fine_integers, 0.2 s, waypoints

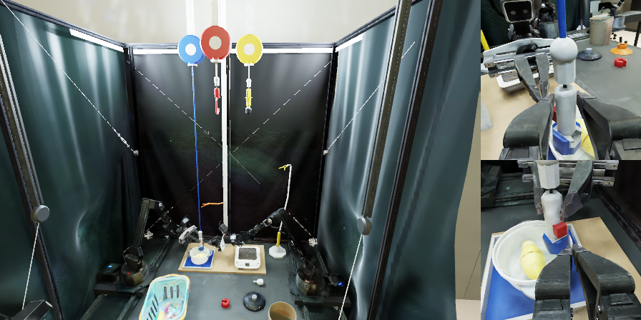R 247 104 104, 14 97 -21, 99 -15 0, 0. L 236 156 130, -42 -91 -4, -91 42 -3, 21. Camera -999 -168 1026, 96 6 -28, 6 -100 1
24741,10433,10405,-14845,-12835,-11966,0,23632,15650,13033,8863,-14316,8989,2101

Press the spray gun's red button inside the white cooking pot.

24155,10736,10531,-14687,-12970,-11988,0,23047,15542,12816,8845,-14333,8813,0
